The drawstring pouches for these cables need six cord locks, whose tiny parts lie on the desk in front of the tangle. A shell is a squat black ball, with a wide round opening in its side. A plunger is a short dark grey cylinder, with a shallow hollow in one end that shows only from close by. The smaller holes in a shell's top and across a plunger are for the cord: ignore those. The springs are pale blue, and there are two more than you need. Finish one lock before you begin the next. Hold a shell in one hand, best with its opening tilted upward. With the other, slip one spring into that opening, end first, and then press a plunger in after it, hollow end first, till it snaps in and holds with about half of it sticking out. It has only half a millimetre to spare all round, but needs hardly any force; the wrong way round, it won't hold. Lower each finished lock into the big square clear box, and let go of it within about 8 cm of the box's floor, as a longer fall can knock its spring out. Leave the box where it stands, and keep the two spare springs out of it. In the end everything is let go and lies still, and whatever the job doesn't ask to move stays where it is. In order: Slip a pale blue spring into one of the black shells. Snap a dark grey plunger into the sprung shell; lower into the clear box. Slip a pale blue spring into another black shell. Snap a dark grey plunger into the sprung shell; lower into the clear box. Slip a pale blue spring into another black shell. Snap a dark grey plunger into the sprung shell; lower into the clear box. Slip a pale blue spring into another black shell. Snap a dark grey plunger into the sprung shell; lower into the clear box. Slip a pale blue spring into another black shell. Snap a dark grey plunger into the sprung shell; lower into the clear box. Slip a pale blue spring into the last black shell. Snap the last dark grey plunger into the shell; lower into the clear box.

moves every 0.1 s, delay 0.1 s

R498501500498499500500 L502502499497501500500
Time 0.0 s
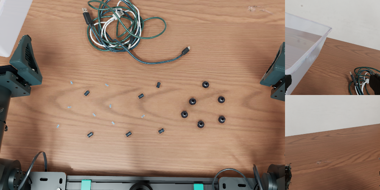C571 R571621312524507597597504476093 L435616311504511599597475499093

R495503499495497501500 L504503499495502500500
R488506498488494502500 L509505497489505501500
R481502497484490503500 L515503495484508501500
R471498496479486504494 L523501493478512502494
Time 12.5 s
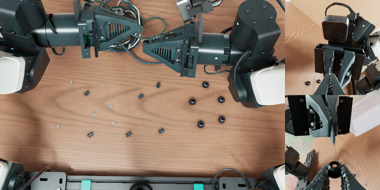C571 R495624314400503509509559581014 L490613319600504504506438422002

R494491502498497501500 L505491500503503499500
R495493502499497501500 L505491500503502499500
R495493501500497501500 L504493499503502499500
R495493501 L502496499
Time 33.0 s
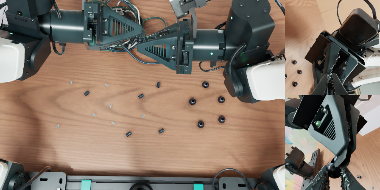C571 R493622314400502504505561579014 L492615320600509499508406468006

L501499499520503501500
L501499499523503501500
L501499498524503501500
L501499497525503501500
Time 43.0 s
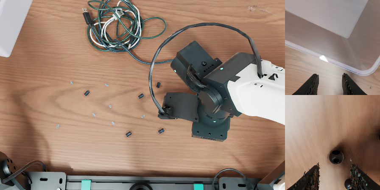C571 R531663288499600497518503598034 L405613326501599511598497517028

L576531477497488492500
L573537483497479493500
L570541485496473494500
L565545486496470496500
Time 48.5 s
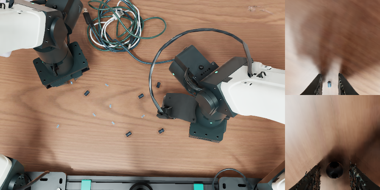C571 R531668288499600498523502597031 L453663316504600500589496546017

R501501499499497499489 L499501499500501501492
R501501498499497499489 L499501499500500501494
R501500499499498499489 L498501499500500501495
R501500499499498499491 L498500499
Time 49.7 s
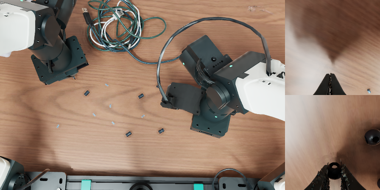C571 R530663292487599501534503594014 L456655319516598510589482542002

R465457530504526542500 L540451507525515462500
R466458527501524544500 L541452503525519463500
R468460521498521545500 L540450501527522463500
R470460517494517547500 L540449497528525465500
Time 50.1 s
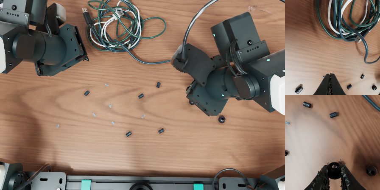C571 R521652304452585521556511582014 L464643323550580532579442520002

R470458516493513549500 L539449493529527467500
R472457513493507548500 L538448490530529470500
R474459508491502545500 L536449487530530472500
R477466503488497539500 L534451484530531476500
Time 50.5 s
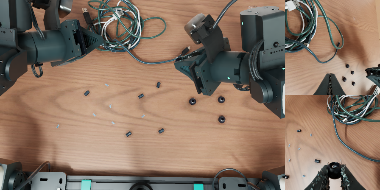C571 R513640315423552536557533575014 L474631324579548538557420481002

R479470500487493535500 L532455481529532479500
R482474498488490529500 L528465479525530483500
R485477496488489525500 L526471477522528487500
R486481494489488519500 L525477476518526490500
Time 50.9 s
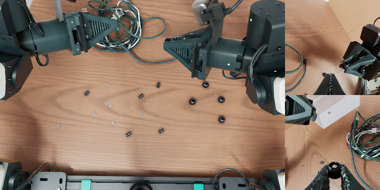C571 R506630320408521532539548579014 L481619324595517528531425441002

R488484494489487516500 L524479477516523492500
R487487493491487512500 L521483481513519494500
R486488492492487510500 L519485484511516496500
R483490487495486506500 L515488488508512497500
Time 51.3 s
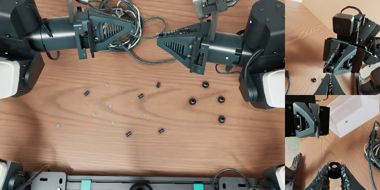C571 R502626319403507522522557579014 L488615320599507511513435425002

R479493481496486504500 L512487491507509497500
R477490483499487503500 L508486494506507497500
R478487488500489502500 L505487496504506498500
R483486496500492502500 L504487496503505498500
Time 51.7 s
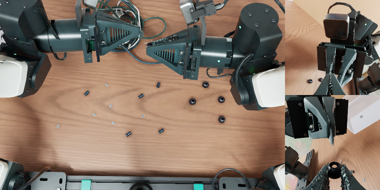C571 R497626314401504510510561578014 L490616319600505506508438422002

R488484503502495502500 L504486497504505498500
R492486505502497501500 L503487497503505498500
R494489504501497501500 L503487497503505498500
R495489502502497501500 L503489497503504499500
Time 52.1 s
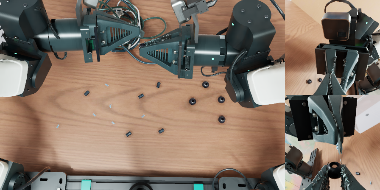C571 R494625313400503507507562578014 L491615318600504505506438422002

R495488502503498502500 L502492497502503499500
R495489502503498501500 L501494498
R495489502503498501500 L500496499
R496490502503498501500 L500496500
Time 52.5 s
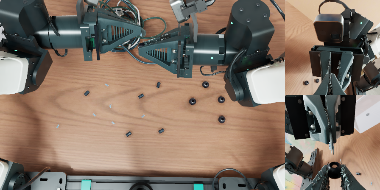C571 R494624313400504506507563578014 L491613318600503502503439421002

R498491501503499501500 L500497500
R499494499 L500497500
R500496499 L500497500
hold
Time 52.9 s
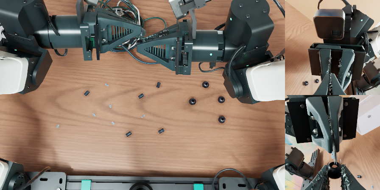C571 R493622314400503505506561579014 L491613318600503501503440420002

hold
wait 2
L499502499
L497504498
L497505498
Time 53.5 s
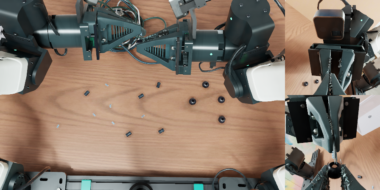C571 R493622314400503505506561579014 L491612318600503501503440420002

L498506497
L498508496
L498510496
L498512494
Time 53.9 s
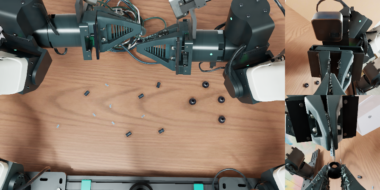C571 R493622314400503505506561579014 L491612318600502501502442419002

L498515493497499501500
L498516493496499501500
L498515495496499501500
L498514496496499501500
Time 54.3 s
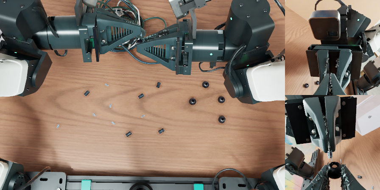C571 R493622314400503505505561579014 L491612317600502501502443418002

L498514497495499502500
L498515497495499502500
L498514497495499501500
L498511498497499501500
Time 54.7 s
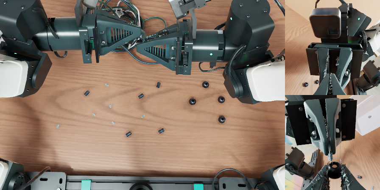C571 R493622314400503505505561579014 L491613316600502501502442418002

L499508499497499501500
L499506500
L499504501
L500503501
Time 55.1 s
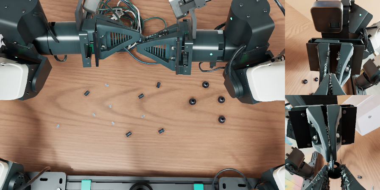C571 R493622314400503505505561579014 L491614316600503501502441420002

L500502501
hold
hold
L500500501501499500517
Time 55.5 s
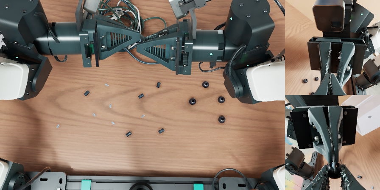C571 R493622314400503505506561579014 L491615316600503501503440420002

L500500501501500500517
L500500500501500500510
hold
hold
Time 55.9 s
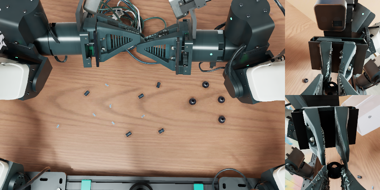C571 R493622314400503505506561579014 L491615316600503502503440420018

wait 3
L500497502
L500495504
R503503500 L496492505
R507505501500501500500 L492489506
R517506508500506500500 L483484506
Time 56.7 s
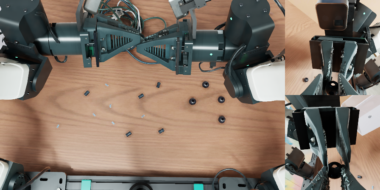C571 R493622314400503505505561579014 L491616316600504502504438421018

R528508516500510501500 L474480506503500499500
R537508522498513500500 L480480501503501500500
R540511525495515499500 L489484496503502501500
R538510523494514499500 L500493491500502504508
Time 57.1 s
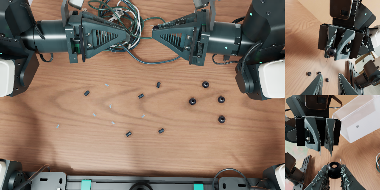C571 R502620321401501517515557581014 L484616317600506505508433427018

R533508521495512500500 L506499490497500506508
R526505517496510500500 L513504489496499511500
R521504515496508500500 L519509488495498516500
R515504511496506500500 L523515487496498524500
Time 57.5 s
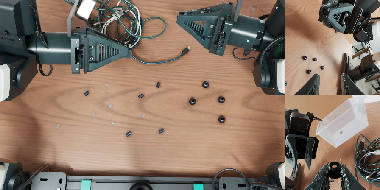C571 R513621328405502531526559577014 L486622311598518502515422440026

R511502509498504501500 L525518487498499530500
R507502505498503501500 L525521487502502536500
R504503504 L524524488505504540500
R503504503497501500500 L521526490509508542500
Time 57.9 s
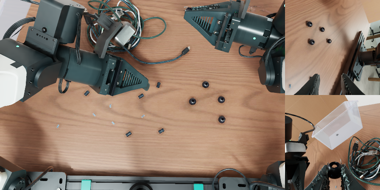C571 R515621330406502534529559576014 L495631300585551491540424450026

R503504503497501500500 L518530491510509543500
R503504503 L514531492513512541500
R503503502 L513529493515513539500
R502503502 L511527496516514535500
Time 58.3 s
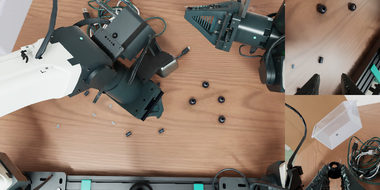C571 R516621331406502535529559575014 L502641290549585481561451438026

R501503501 L510525498516514531500
R501503501 L509523501515513526500
R500503500 L508522502514513522500
R500503500 L507520504512510516500
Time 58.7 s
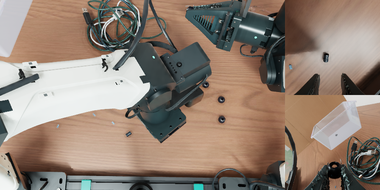C571 R516621331406502535529560575014 L507652284514598486559480422026

R500502500 L506519504510508511500
L505513506507504506500
L506507506505502503500
L508501507504500500500
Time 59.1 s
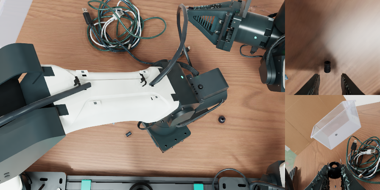C571 R516622331406502535529560574014 L506659282499600492554494416026

L510498506503500498500
L510497506503500498500
L509497505503500498500
L509497505
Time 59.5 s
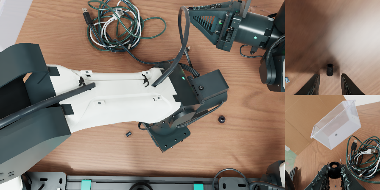C571 R516622331406502535529560574014 L506660283498600493554495416026

L509497504
L508497504
L505498502
L502499501
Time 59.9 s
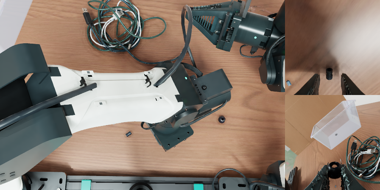C571 R516622331406502535529560574014 L508660284499600495553496415026

hold
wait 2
L499502500
L497505500499499500500
L495506500
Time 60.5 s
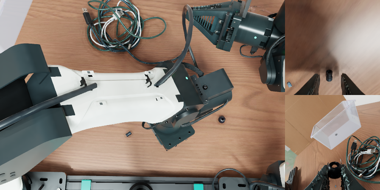C571 R516622331406502535529560574014 L509660284500600496553496415026

L493508499
L493510498
L492511496
L490511496498499502500
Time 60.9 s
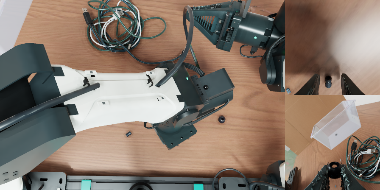C571 R516622331406502535529560574014 L510660285502600497553496415026

L489509495498499502500
L488508495498499503500
L488507495497499503500
L489506495498499503500
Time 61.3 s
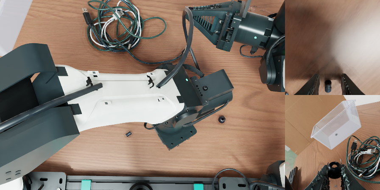C571 R516622331406502535529560574014 L510661285503600497553496415026

L489506495498499503500
L491505496498499502500
L495503498
L496502498
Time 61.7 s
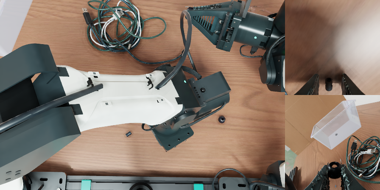C571 R516622331406502535529560574014 L509662284501600496553496415026

L496502498
L496502498
L495502499
L496502499
L496502499
L496502499
L496502499
L496502499
L496502499
L502498501499500501505
L508494504499500501505
L509489504
L510484504
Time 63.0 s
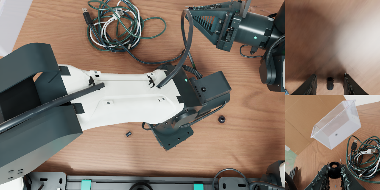C571 R516622331406502535529560574014 L508662284499600496553497416030

L507485502500500498496
L504488501501501497500
L503490501501501496500
L500490500501501496500
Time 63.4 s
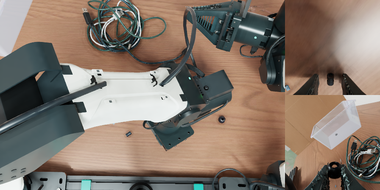C571 R516622331406502535529560574014 L508662284497600495553497416027

L500490499501501496500
L504488501501501495500
L507487502501501495500
L507487503501501495500
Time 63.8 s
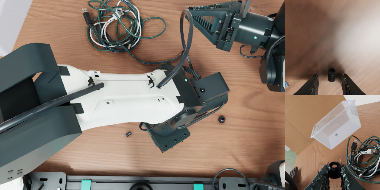C571 R516622331406502535529560574014 L506662283496600494554497416027

L507487503501501495500
L507488503501501495500
L506489502501501496500
L504493502
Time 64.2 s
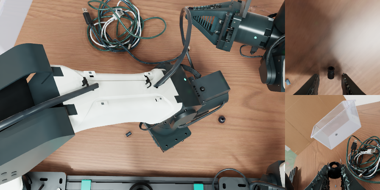C571 R516622331406502535529560574014 L507660283498600495553497415027

L503497501
L502498501
L502498501
L502498501
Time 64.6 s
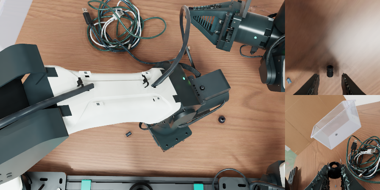C571 R516622331406502535529560574014 L507660283499600495553496415027

L502498501
L502498501
L502498501
L502499501
L502499501
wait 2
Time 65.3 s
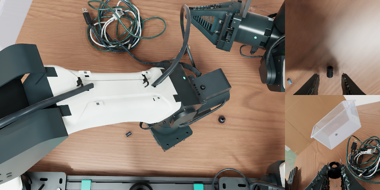C571 R516622331406502535529560574014 L508659284500600495553496415027

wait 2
L499503500
L498506500500499500500
L497507500
L496509500
L494512498
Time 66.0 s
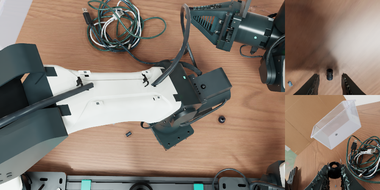C571 R516622331406502535529560574014 L508659284501600496553496415027

L493513497
L491514496499499503500
L489514495499499504500
L489514495498499504500
